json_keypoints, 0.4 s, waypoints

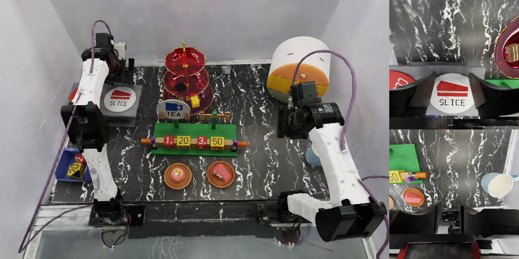R 219 -294 203, 45 -5 -89, -10 -99 0, 36. L 504 313 162, 52 -3 -85, -6 -100 0, 71. Camera -189 3 940, 51 1 -86, -1 -100 -2
{"right": {"points": [165.2, -287.5, 309.9, 222.3, -265.6, 202.9, 216.4, -321.5, 203.1]}, "left": {"points": [441.9, 316.6, 264.0, 501.5, 267.3, 161.5, 507.3, 358.5, 161.7]}}

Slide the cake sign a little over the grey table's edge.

{"right": {"points": [165.1, -287.5, 309.9, 222.3, -265.5, 203.0, 216.4, -321.5, 203.2]}, "left": {"points": [431.8, 317.2, 264.0, 487.7, 267.3, 159.6, 493.5, 359.0, 159.3]}}
